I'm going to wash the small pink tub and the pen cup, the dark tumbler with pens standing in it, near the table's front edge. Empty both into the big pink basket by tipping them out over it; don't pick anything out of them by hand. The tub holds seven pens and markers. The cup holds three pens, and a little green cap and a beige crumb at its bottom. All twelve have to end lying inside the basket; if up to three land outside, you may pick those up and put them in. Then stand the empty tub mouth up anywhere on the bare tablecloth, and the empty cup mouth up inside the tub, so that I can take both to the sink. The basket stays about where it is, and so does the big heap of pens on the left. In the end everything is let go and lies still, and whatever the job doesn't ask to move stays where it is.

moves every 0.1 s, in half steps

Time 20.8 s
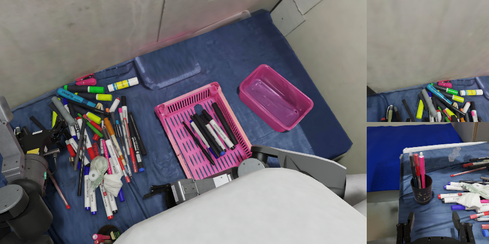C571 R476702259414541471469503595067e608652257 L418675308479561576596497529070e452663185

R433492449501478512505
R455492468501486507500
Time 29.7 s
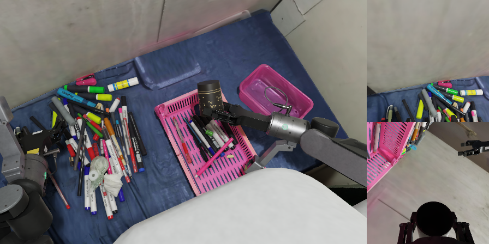C571 R513682321405503532478420443057e623639248 L418675308479561576596497529070e452663185

R544512518449516520490
R545512517449516520490
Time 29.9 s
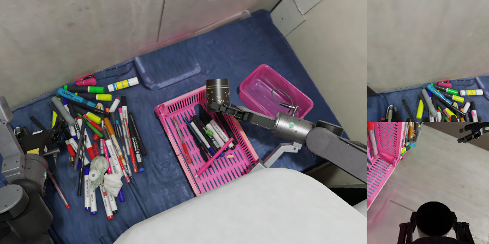C571 R518682323407502537482410461057e623638246 L418675308479561576596497529070e452663185

R545512517447516520490
R545512517447516520490
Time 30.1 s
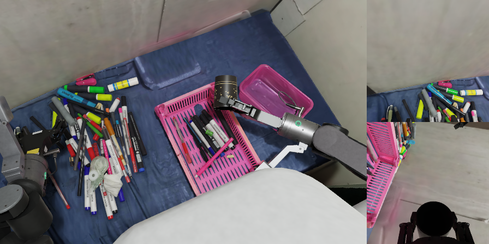C571 R522683325409503542488403480057e623638244 L418675308479561576596497529070e452663185

R544510518449516520490
R545512517447516520490
